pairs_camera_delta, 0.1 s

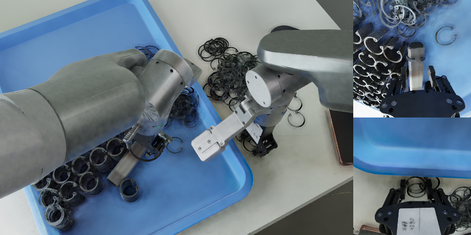R 147 47 857, -1 42 91, -52 -78 36, 34. L -66 48 810, -16 34 93, 82 57 -7, 38. Camera 801, 0 -44 -90

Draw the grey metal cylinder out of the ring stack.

R: position x=+0 y=+0 z=+0 rotation rx=+0.0 ry=-0.1 rz=-0.1 grip=-13 | L: position x=-1 y=+1 z=+2 rotation rx=+0.0 ry=-0.2 rz=-0.1 grip=+1
